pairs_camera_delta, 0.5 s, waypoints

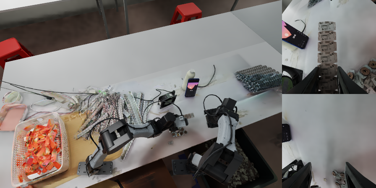R 405 147 903, 0 16 99, 18 97 -16, 53. L 245 155 934, 76 -15 63, 26 96 -9, 30. Camera 974, -1 -53 -85

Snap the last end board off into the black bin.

R: position x=-52 y=-24 z=+9 rotation rx=+3.1 ry=-1.3 rz=-0.5 grip=+1 | L: position x=+0 y=+0 z=+0 rotation rx=-0.1 ry=-0.1 rz=+0.0 grip=-30
